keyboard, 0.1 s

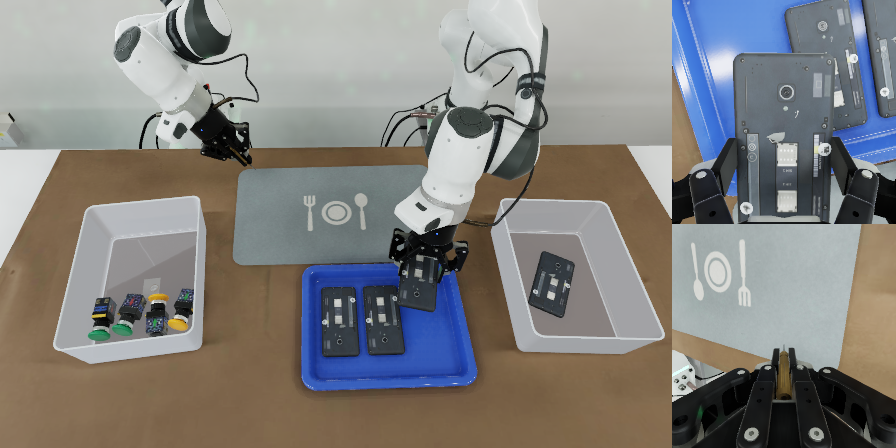R -198 737 712, 47 88 5, -88 47 -9, 11. L 182 762 422, -8 97 -24, -98 -3 19, 75. Camera 853, 2 81 58, 100 -2 0

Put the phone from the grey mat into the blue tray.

R> x11 L> d4 f14 s6 q1 x40
